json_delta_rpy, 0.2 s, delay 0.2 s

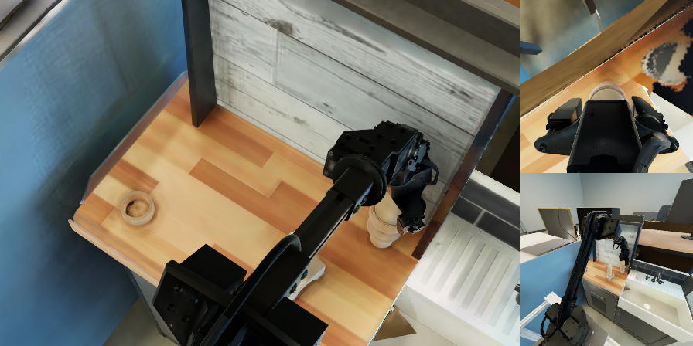R 442 -6 103, 19 -11 -98, -52 -85 0, 56. Camera 83 -78 844, 36 26 -90, 59 -81 0

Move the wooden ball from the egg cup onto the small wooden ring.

{"arm": {"position": {"x": 1.1, "y": -0.2, "z": 0.4}, "rotation": {"roll": 0.3, "pitch": -0.4, "yaw": 0.0}, "grip": 0.94}}
